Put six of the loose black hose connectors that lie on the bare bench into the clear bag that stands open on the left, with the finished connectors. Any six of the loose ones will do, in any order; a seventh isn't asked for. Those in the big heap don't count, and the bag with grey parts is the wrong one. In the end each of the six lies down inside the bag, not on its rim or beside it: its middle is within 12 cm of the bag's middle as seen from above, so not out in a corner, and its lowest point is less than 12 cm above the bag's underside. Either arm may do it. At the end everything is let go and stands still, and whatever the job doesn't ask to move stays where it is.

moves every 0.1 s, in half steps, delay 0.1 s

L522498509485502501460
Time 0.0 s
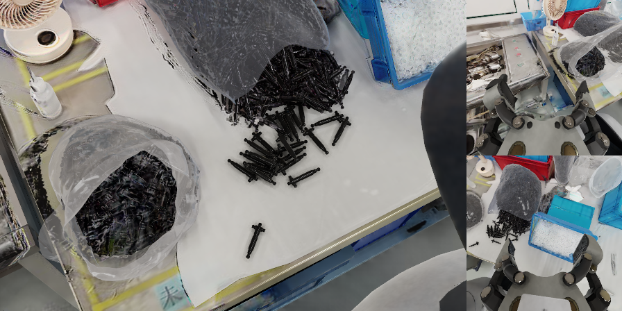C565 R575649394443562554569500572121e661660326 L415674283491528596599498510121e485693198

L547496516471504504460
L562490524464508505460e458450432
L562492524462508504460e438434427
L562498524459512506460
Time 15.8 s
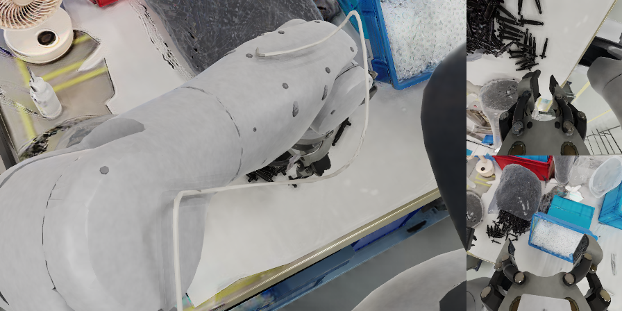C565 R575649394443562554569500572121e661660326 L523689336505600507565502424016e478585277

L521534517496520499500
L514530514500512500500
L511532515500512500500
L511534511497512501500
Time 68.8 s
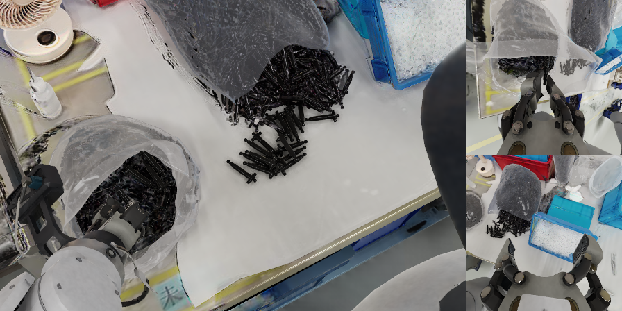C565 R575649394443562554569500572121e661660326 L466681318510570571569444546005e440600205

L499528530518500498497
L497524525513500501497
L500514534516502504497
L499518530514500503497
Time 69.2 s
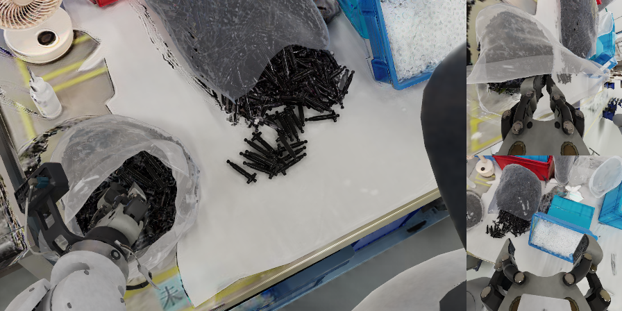C565 R575649394443562554569500572121e661660326 L466686326511557581570437535004e436606211

L501512520508500501497e492510525
L499510514506502502497
L498504516507502503497
L498506516506500502497
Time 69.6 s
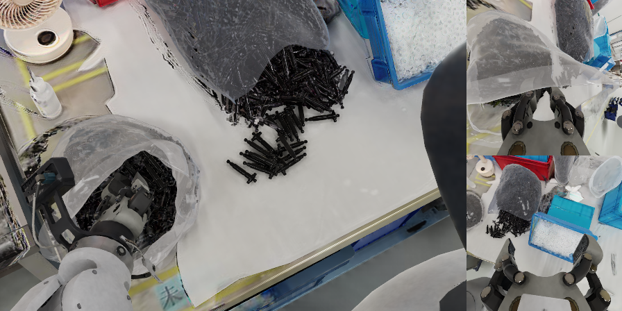C565 R575649394443562554569500572121e661660326 L466687330511552585571436530004e434608217

L501506515506500502497
L499504514506500502497
L499504514506500502497
L499504514506500502497
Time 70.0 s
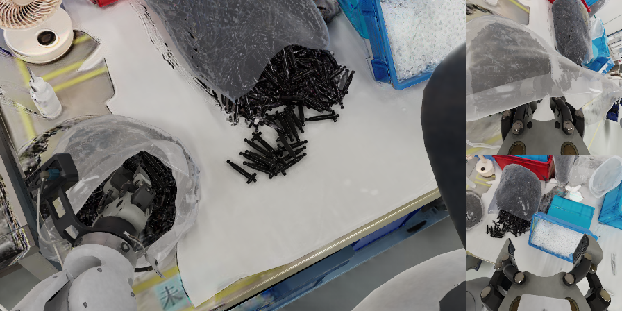C565 R575649394443562554569500572121e661660326 L466688333511549587572436527004e434608221

L499504508504500501514
L497502503501500503513
L497498501500500500510
hold
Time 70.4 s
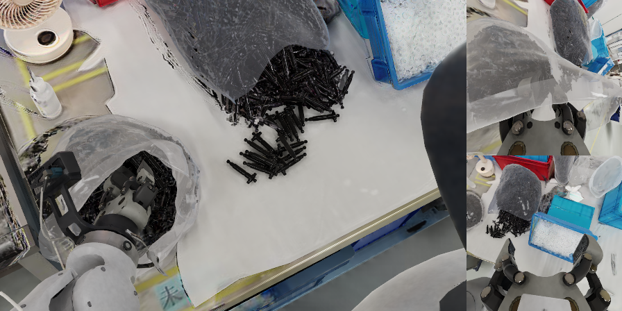C565 R575649394443562554569500572121e661660326 L467689334510547588573436525015e434608224

L495500502
L496500500
hold
hold
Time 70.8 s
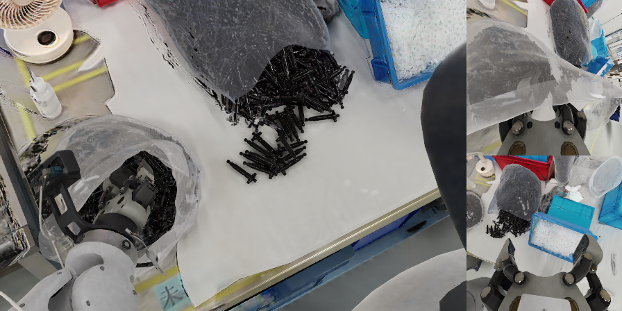C565 R575649394443562554569500572121e661660326 L466689334511547588573436525016e434608222

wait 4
L496496477490498498500
L493492452478496496500
L496476443472496494500
L499466442472496494500
L504454446471496497500
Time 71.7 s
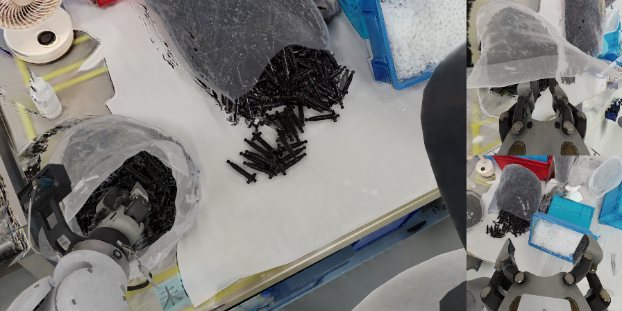C565 R575649394443562554569500572121e661660326 L465688324510562578570440539016e436607212

L508450447468496500500
L514440454468498505500e522462476
L518440458467498507500e526448495
L539432470470502512500
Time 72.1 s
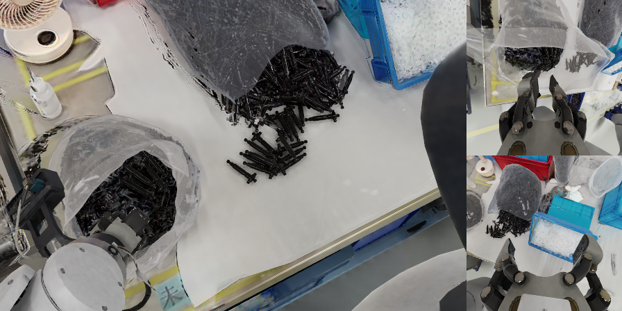C565 R575649394443562554569500572121e661660326 L467680312508581559568452556016e441601204

L552428475468506516500
L573434494473510520500
L581440512479512522500e590376582
L575462523486514520500e597392581
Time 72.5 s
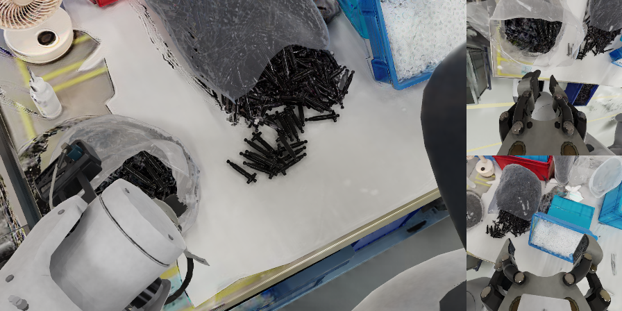C565 R575649394443562554569500572121e661660326 L479667307501592539573472563016e450583213

L559476529491512518500
L555490536492512514500
L554498543493512512500e581454574
L552512544494510510500e585462574
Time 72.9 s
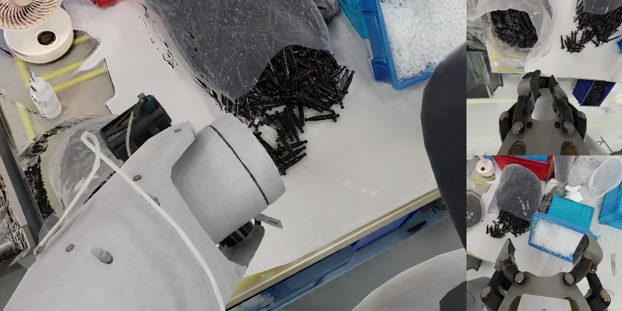C565 R575649394443562554569500572121e661660326 L493662313494594532580485558016e466568228

L545518545496510511500
L541528548496508509500
L541532548497508507500
L540538547498508506500e559502570
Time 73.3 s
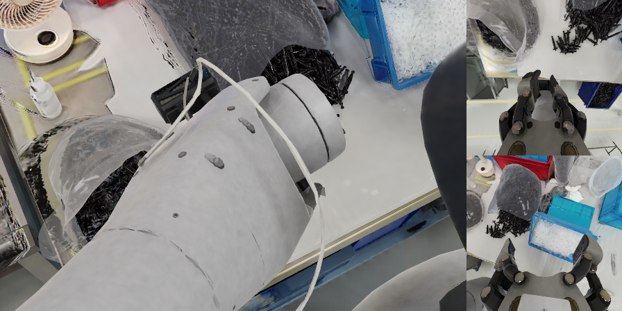C565 R575649394443562554569500572121e661660326 L501666322490595530584492553016e479563243

L538540547500506504500e560506566
L529544546500504506500
L532546545498504506500
L532548545
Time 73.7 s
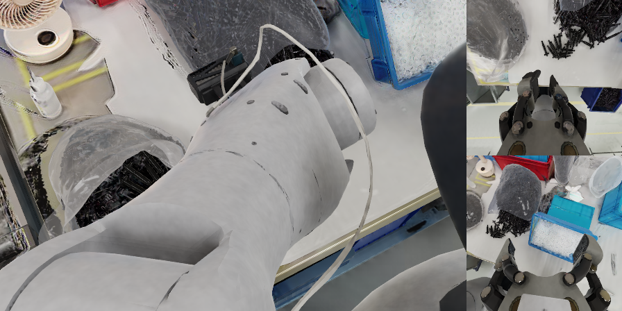C565 R575649394443562554569500572121e661660326 L508674332487595530586496550016e489565256

L533548543500504504500
L531550542
L533550541501504503500
L530552539
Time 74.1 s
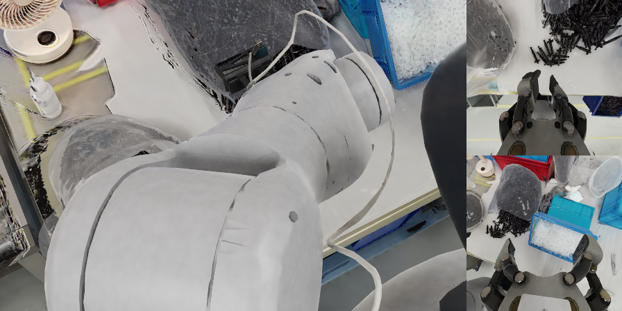C565 R575649394443562554569500572121e661660326 L514683340485594530587498549016e494571267

L529552537499502502500
L517534524
L512530518
L510532519e490534531
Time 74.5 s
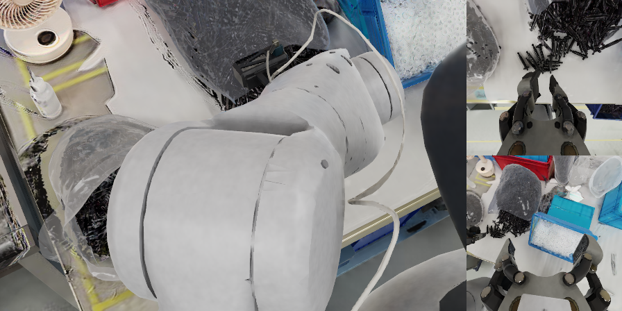C565 R575649394443562554569500572121e661660326 L519692347485594530588499548016e499579277

L514536514499502502500e488536532
L513526510
L510520508
L506520507
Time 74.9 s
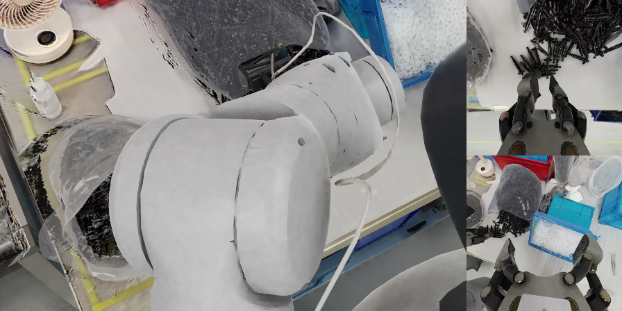C565 R575649394443562554569500572121e661660326 L520698349484594530588500548016e498584282

L504518506e488520515
L503516503e484520513
L506514502
L505514504
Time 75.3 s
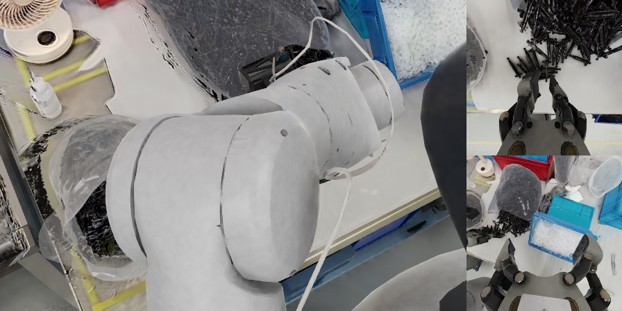C565 R575649394443562554569500572121e661660326 L521701350484594530588500547016e497587284

L504514506
L503510503
L502504501
Le492506503
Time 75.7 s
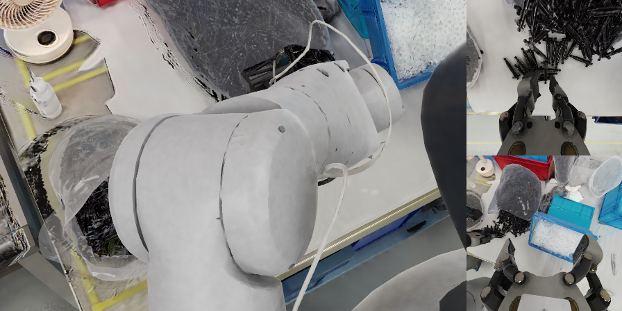C565 R575649394443562554569500572121e661660326 L521703350484594530588500548016e497589285

Le492506503
hold
hold
hold
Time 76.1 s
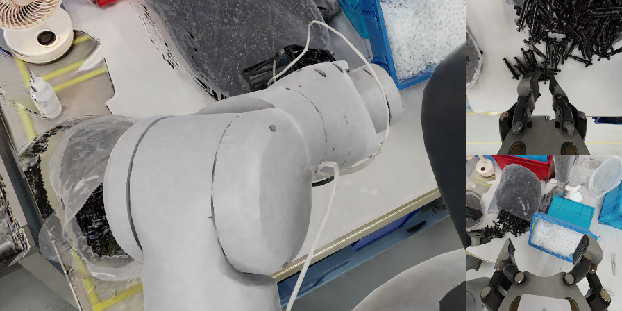C565 R575649394443562554569500572121e661660326 L521703350484594530588500547016e496589285

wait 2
L500508500
L501516498500502500500
L501520498
L501522498
L501522498
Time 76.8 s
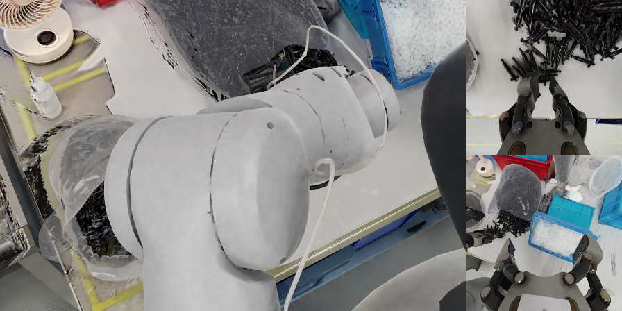C565 R575649394443562554569500572121e661660326 L521705350484594530588499547016e495590286

L500522500e489520511
L500514500e488516508
L503504499
L502498501502500501484
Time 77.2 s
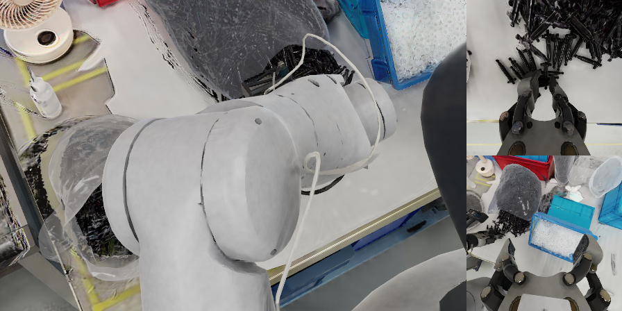C565 R575649394443562554569500572121e661660326 L521709350484594530589500546016e494594288

L499500502502500501484
L501500498500500500493
L501500498498500499494
L501500498498500499494
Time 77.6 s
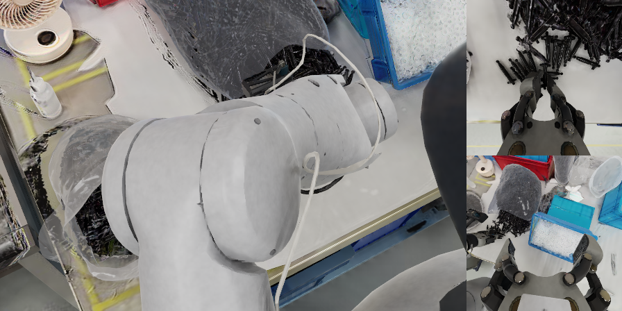C565 R575649394443562554569500572121e661660326 L521709350484594531589500547007e494594288

hold
L499476497
L496452494
L486418482
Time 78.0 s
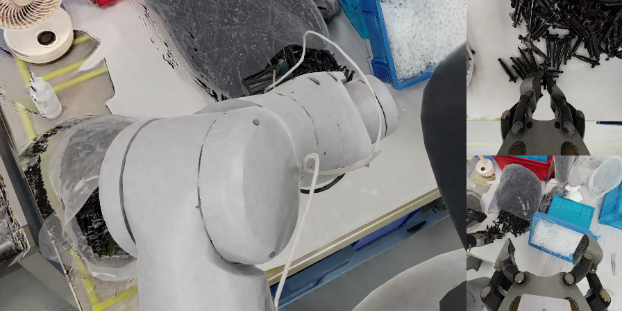C565 R575649394443562554569500572121e661660326 L521706349484594530588500547007e493591286

L475400465
L465398452501498496494
L460406442
L475444465e497448441
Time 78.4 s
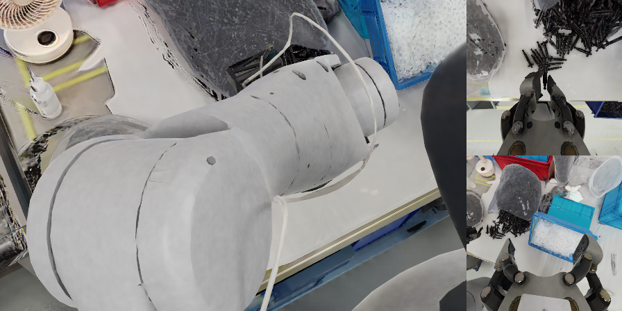C565 R575649394443562554569500572121e661660326 L516688341485594530588499547007e488579275

L495480492e518476477
L496500499
L499502497
hold
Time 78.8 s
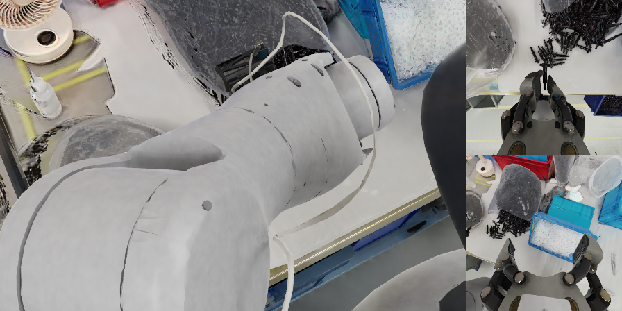C565 R575649394443562554569500572121e661660326 L514683339486594530588498548007e487573269

hold
L500502496
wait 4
L480466473499498497494
L462434444498496495494
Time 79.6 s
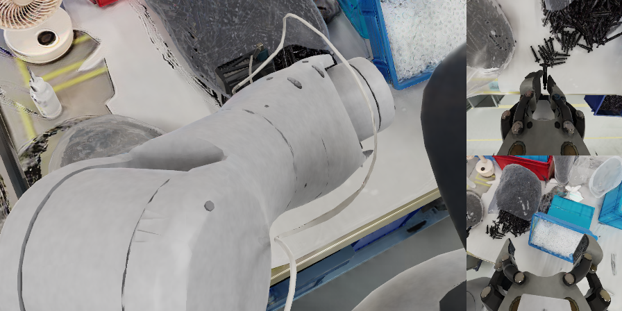C565 R575649394443562554569500572121e661660326 L513682337486595529588498548007e486572266

L448418435502494494494
L445422432503492493494e477454377
L450440440503492493494e493464392
L452454453504492495494
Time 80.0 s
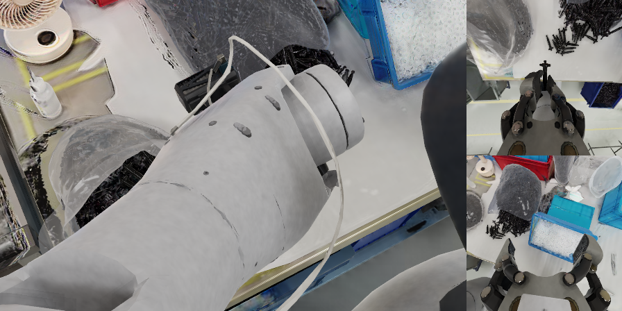C565 R575649394443562554569500572121e661660326 L504668324490595529586494551007e479565247

L453472456502490494494
L450478457505488493494
L446490457505488491494e480502426
L442500461506486490494e479506427
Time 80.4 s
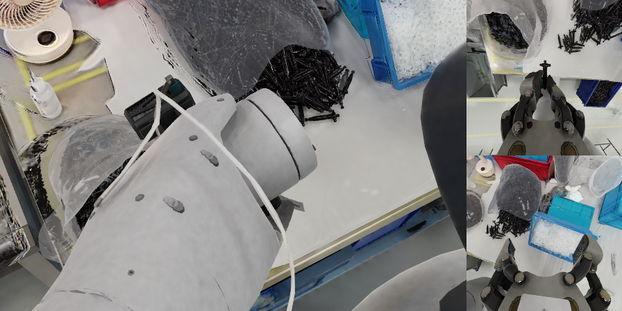C565 R575649394443562554569500572121e661660326 L495663316492595530582489556007e475563233

L438510465508486490494
L440518472511486489494
L441530481511486487494
L442536488512488485494
